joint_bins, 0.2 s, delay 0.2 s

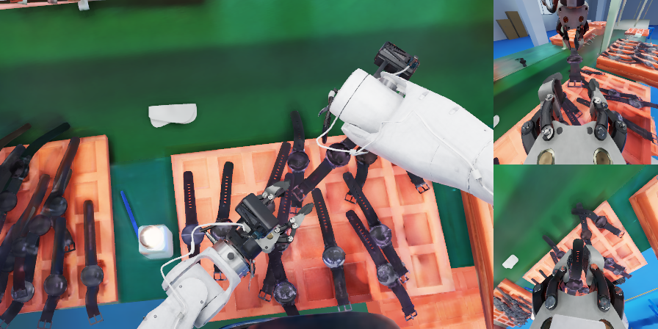R joints 33 -69 -51 -82 109 56 -7, 522 -221 189, 23 -21 -95, -66 -76 0, 19. L joints 82 -74 -50 -99 79 -12 3, 395 -74 185, 61 -79 -2, -79 -61 -1, 44. Camera 191 37 1280, 24 -2 -97, -10 -99 0

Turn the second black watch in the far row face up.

128 128 128 128 128 128 128 0 125 126 129 132 128 128 128 96
